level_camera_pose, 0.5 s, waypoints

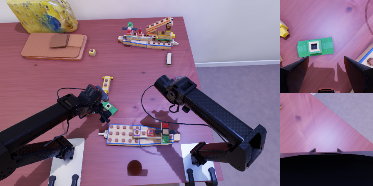R 188 696 334, 36 87 35, 70 0 -72, 49. L -174 770 317, 30 91 30, 67 2 -74, 62. Camera 851, 0 88 47, 100 0 0
R547674334536587535570500428049 L456692329530591530567502426062

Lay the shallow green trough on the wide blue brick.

R547674334536586535570500428049 L453694333532588536573501432062
